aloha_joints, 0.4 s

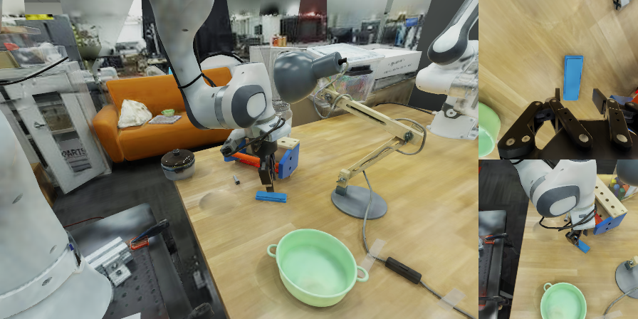R joints 24 25 -13 -136 -11 166 68, 521 87 57, 13 -12 -98, 71 70 1, 56. Camera 165 -338 455, 44 75 -49, 85 -53 -5
[0.427, 0.440, -0.224, -2.365, -0.186, 2.891, 1.178, 0.63]

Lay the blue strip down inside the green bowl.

[0.424, 0.506, -0.219, -2.351, -0.177, 2.942, 1.180, 0.63]
